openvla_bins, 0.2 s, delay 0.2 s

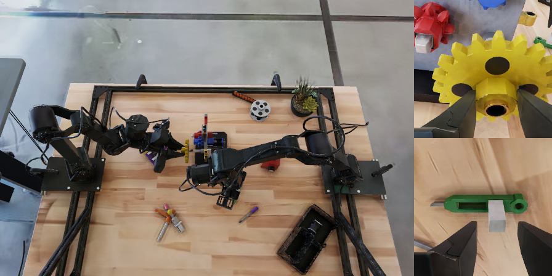R 103 176 993, 24 47 85, 35 -86 37, 27. L -89 45 1027, 92 23 31, -2 84 -55, 26. Camera 1030, 0 -41 -91

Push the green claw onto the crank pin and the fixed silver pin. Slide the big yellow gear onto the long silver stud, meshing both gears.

130 132 134 128 128 128 90 132 128 128 128 128 128 0
